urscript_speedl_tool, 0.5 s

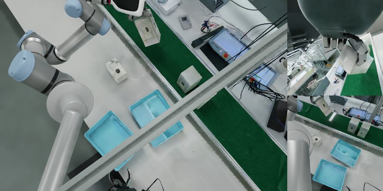R -145 1381 -103, -22 -3 97, -97 -7 -23, 96, tips 39 54 200, 47 167 207, 32 113 125, 3 132 142, -23 143 118. L -9 1017 728, 38 93 3, 92 -38 10, 78, tips -26 70 201, -32 162 208, -19 114 125, -3 124 104, 16 127 84. Camera 1516, 0 96 27, 100 0 0

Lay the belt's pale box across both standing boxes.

speedl(in_tool([0.000, 0.000, 0.000, 0.00, 0.00, 0.00]), a=5) # right
rq_move(0) # right
set_thumb([0.000, 0.000, 0.000]) # right
set_index([0.000, 0.000, 0.000]) # right
set_middle([0.000, 0.000, 0.000]) # right
set_ring([0.000, 0.000, 0.000]) # right
set_little([0.000, 0.000, 0.000]) # right
speedl(in_tool([-0.186, 0.156, 0.133, 0.02, -0.62, -0.39]), a=5) # left
rq_move(111) # left
set_thumb([0.000, 0.000, 0.000]) # left
set_index([0.000, 0.000, 0.000]) # left
set_middle([0.000, 0.000, 0.000]) # left
set_ring([0.000, 0.000, 0.000]) # left
set_little([0.000, 0.000, 0.000]) # left
